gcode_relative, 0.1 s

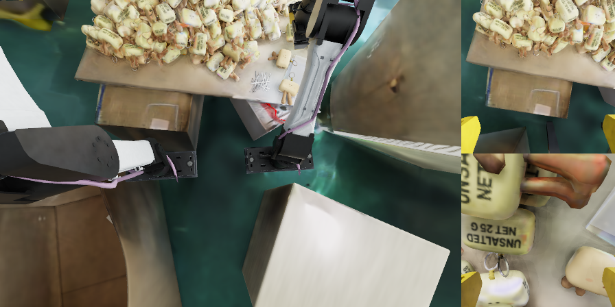R 485 -311 73, 10 -2 -100, -99 -7 -10, 94. L 279 233 439, 45 2 -89, 2 -100 -1, 94. Camera -65 -4 736, 15 -4 -99, -7 -100 3

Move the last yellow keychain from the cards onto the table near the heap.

T1 G91 G1 X-12.9 Y2.4 Z0.8 A-0.1 B0.6 C4.2 S94.2
T2 G91 G1 X0.0 Y0.0 Z0.0 A0.0 B0.0 C0.0 S94.4
